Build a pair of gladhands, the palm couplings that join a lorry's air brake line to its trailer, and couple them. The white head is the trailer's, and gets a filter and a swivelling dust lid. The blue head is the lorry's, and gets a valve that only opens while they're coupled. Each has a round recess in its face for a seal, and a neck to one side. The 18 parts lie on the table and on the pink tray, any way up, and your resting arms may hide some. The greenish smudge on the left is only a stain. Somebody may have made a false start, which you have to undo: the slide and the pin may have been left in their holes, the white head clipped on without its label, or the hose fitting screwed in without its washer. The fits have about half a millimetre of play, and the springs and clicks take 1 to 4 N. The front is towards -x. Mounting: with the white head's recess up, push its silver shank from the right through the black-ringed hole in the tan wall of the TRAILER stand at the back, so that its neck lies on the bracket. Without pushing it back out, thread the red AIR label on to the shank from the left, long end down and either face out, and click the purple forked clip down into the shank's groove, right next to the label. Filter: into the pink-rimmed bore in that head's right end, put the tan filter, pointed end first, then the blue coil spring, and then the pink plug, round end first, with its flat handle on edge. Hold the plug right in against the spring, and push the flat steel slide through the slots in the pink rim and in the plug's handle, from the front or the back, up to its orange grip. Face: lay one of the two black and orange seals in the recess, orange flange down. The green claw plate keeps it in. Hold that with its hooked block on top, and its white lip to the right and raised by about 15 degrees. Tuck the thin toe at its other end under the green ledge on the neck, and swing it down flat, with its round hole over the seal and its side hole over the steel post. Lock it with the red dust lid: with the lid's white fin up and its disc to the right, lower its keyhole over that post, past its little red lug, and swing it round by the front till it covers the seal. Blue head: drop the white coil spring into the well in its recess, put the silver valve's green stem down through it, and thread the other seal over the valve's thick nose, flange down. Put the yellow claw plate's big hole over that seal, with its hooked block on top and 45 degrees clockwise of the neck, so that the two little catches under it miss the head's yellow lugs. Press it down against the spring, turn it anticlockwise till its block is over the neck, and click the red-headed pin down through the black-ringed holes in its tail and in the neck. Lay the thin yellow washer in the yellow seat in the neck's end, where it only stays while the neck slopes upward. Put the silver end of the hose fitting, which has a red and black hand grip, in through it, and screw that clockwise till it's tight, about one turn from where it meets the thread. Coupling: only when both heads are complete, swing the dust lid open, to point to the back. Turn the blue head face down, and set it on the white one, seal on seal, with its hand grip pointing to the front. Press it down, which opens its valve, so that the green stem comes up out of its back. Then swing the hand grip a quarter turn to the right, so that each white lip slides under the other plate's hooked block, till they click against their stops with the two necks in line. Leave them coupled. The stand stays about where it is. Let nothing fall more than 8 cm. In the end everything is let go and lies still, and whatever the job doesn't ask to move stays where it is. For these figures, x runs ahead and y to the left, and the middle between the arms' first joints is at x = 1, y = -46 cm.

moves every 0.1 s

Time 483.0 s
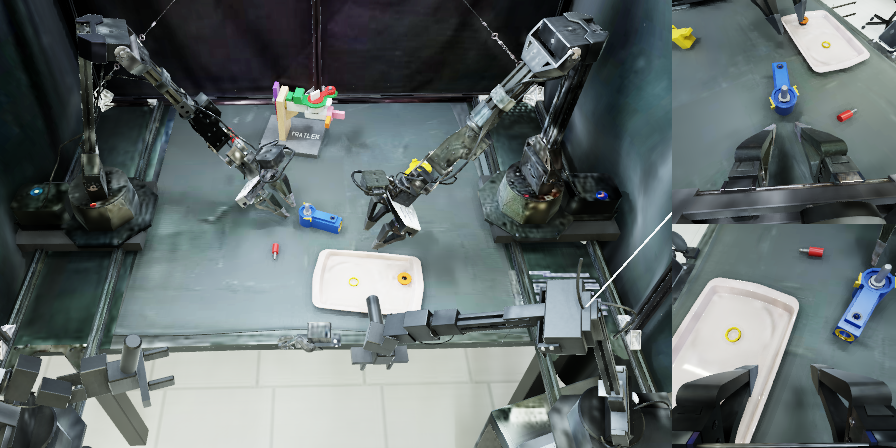C549 R519742451440577480523493403049 L475749477568565466457498410029

R530504484505512484500
R529501478506511484500
R526497473505511484500
R514495479502507490500
R510494479501505492500
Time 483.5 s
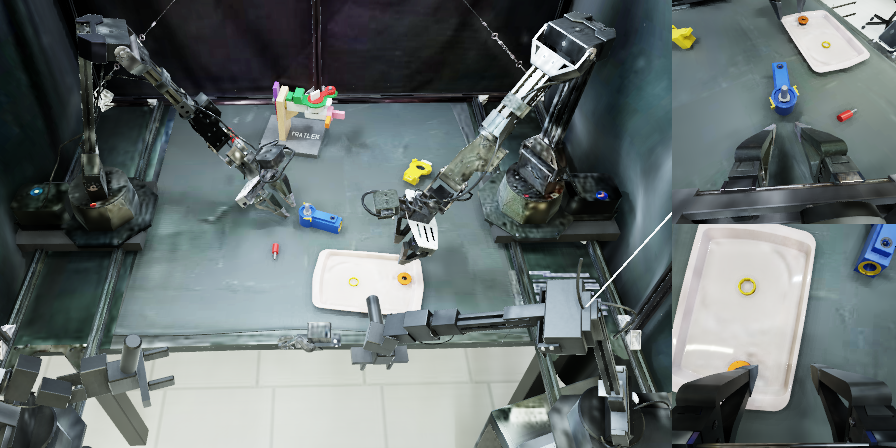C549 R534745443460592496505498400049 L475749477568565466457498410029

R507493479501505492500
R509493475501504492500
R508496477501503493500
R504497483500503495500
R500500486500502497500
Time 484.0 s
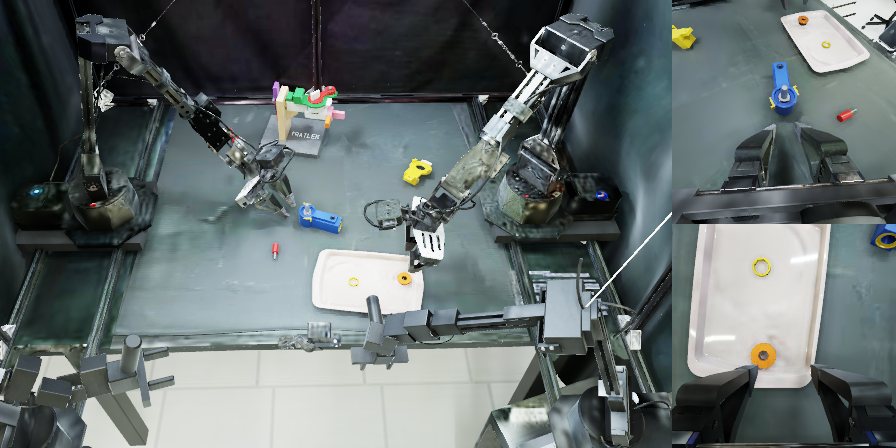C549 R539744437470596500500500400049 L475749477568565466457498410029

R497503487
R496504487500501499500
R496504487500500498500
R496503488
R495504488499501499500
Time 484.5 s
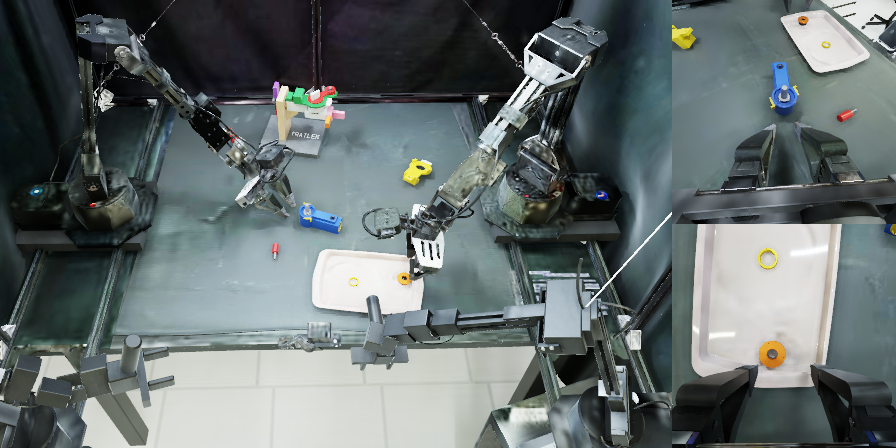C549 R539746434474596501498501400049 L475749477568565466457498410029

R495503489
R495501491
R495499492
R495498493
R495498493
R495498493
R495498493
R495498493
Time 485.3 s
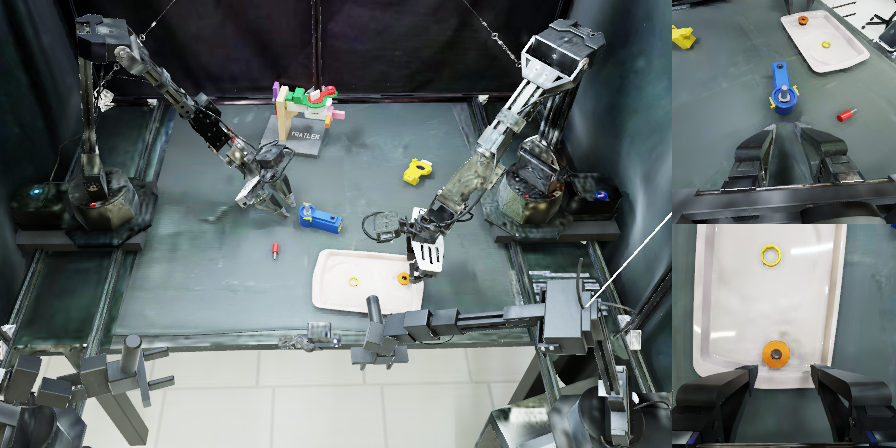C549 R539747433474597502498501400049 L475749477568565466457498410029

R494498494
R496498495
R498499497
R498499497
R499500498
R499499498
R498499498
R498499498
R498499498
R499499498
R499499498
R499499498
R499499498
R499499499
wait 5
R498504499
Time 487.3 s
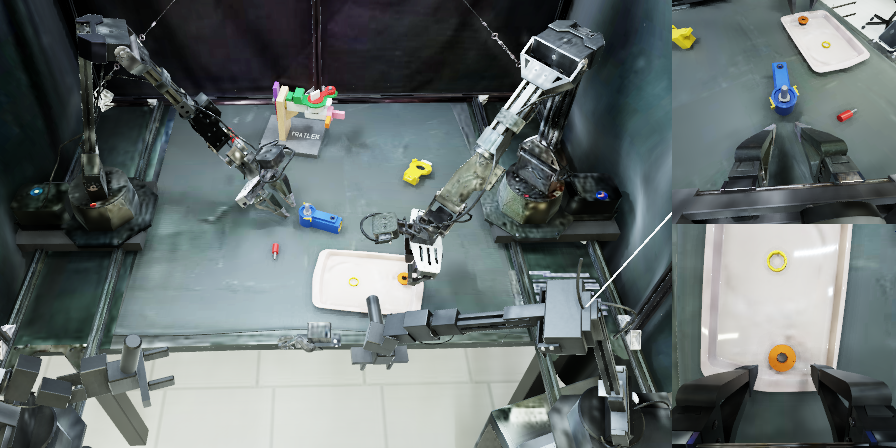C549 R538747431474596501498500400049 L475749477568565466457498410029

R496509499
R496511500
R496510500
R496509501
R496509501
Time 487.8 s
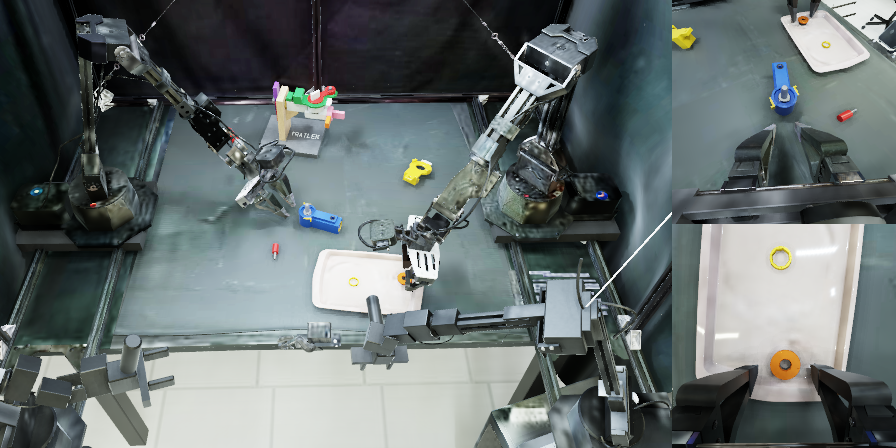C549 R537751431474596500499500400049 L475749477568565466457498410029

R496508502
R496508501
R497506502
R498503502
R499502502
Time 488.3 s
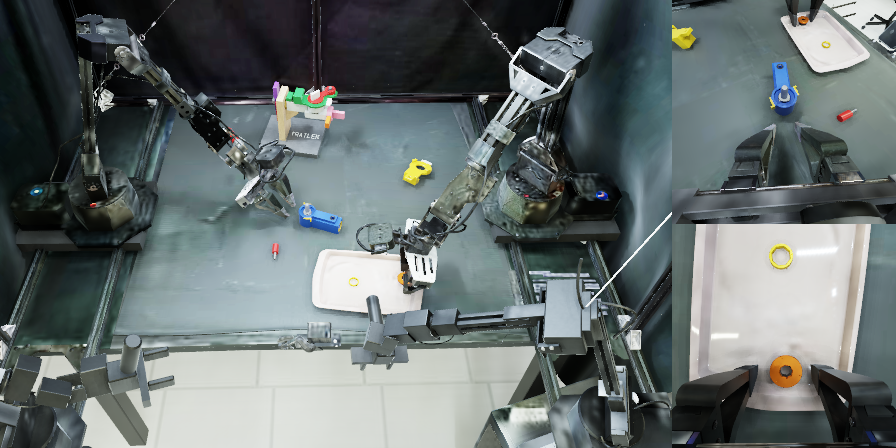C549 R536753431474596500499500400049 L475749477568565466457498410029

R499501502
R499500502
R499501502
R499500502
R499500502
R499500502
R499500502
R499501502
R499500502
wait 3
R499500501500500499460
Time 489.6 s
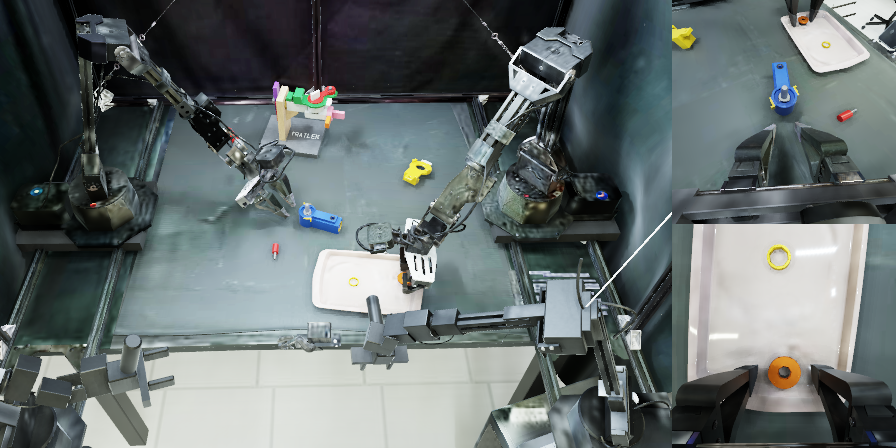C549 R536753431474596500498500400049 L475749477568565466457498410029

R500500500500500499460
R500500500500500500464
R500501500501500500473
R500501500500500500473
R500500499500499500473
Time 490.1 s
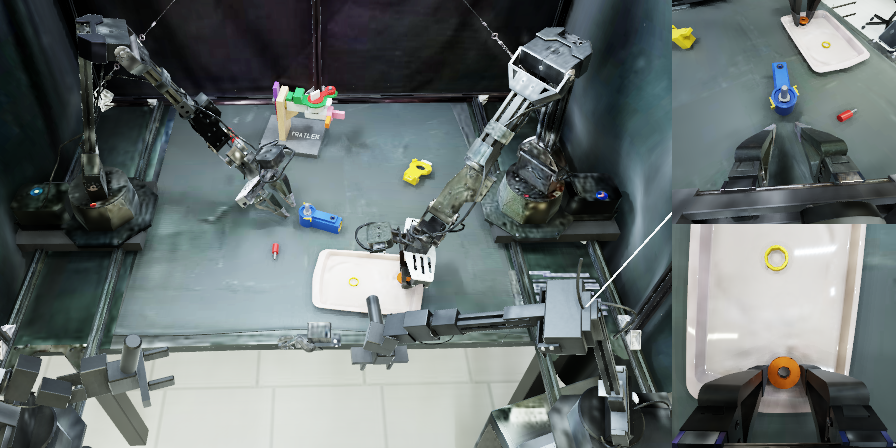C549 R536753431474597501498500400028 L475749477568565466457498410029

hold
hold
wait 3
R500493500 L504493501503498495510
R500486500 L507486502505497490510
R492472509495506504490 L510476502508496485506
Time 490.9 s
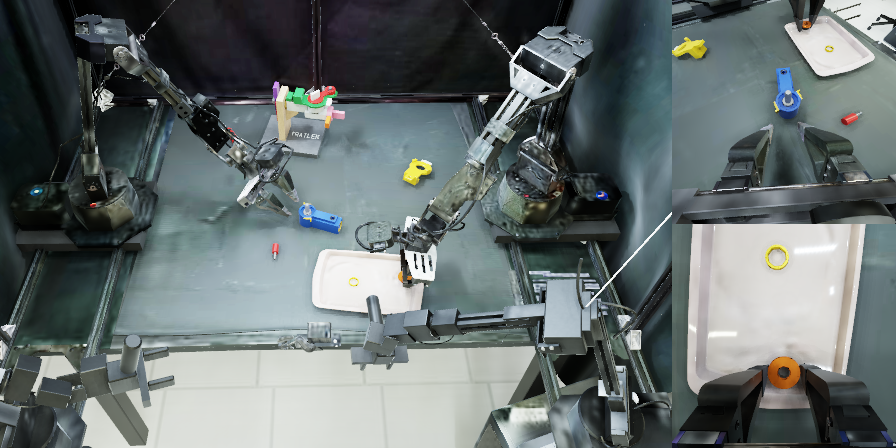C549 R536752431475597501499501400028 L476748478572562469458503409037

R484461518489511508490 L512469502509496482500
R480466525486514510490 L513467502509495480500
R481476528486514511490 L513467502508494480500
R483481527487513512490 L513467503508494480500
R483481526487513513490 L513466503509494479500
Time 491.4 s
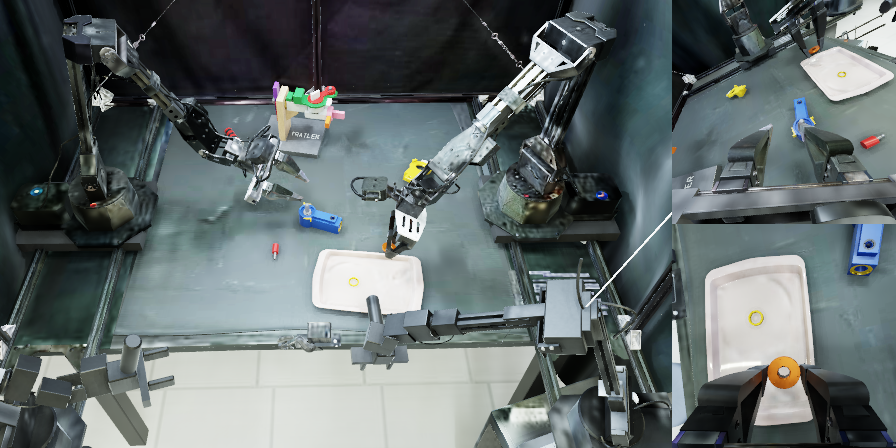C549 R527738441457590489481479404028 L483734480590540483469531410038

R484481527487513513490 L513465503509494479500
R484482527487513514490 L513466503509494479500
R485482528489513514490 L512467503509495480500
R486481528490512515490 L512469503509495481500
R488480528490512516490 L512470503509495481500
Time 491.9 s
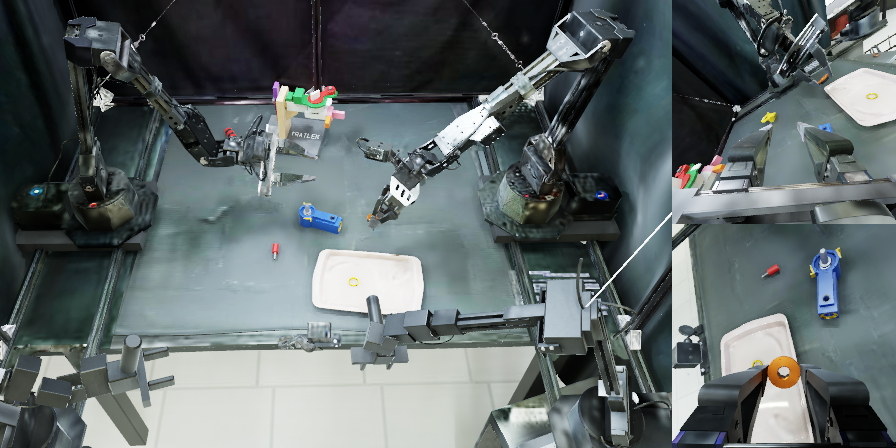C549 R519729453436575484471457415028 L489719482599512495489552415038

R488480529490512516490 L514468502509495480500
R489480529491512517490 L518467503510495479500
R490480529492512517490 L522466503510495479500
R490479529494513517490 L523473502507497485500
R491479530494513517490 L522482501503499491500
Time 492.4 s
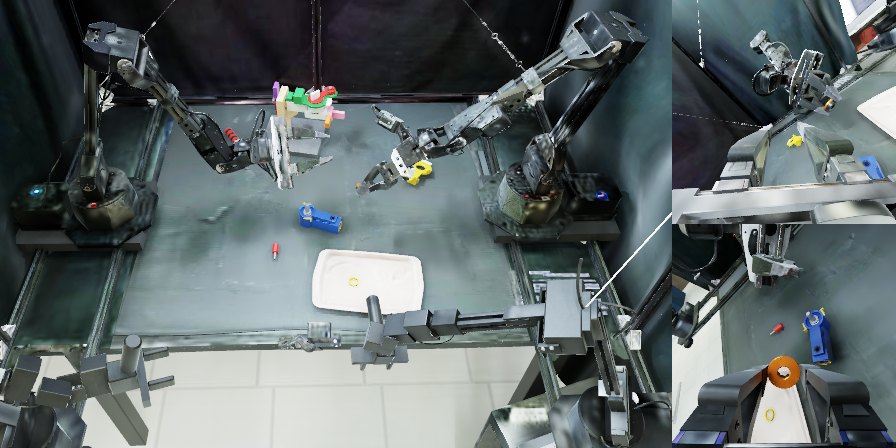C549 R513719465416553490470439426028 L498707483599486501509563423038

R493479530494513518490 L515490501501500495500
R494480530495512519490 L507495499
R495481528496512518490 L503497499
R496484524497510516490 L502498498
R498491518499508511490 L502497499
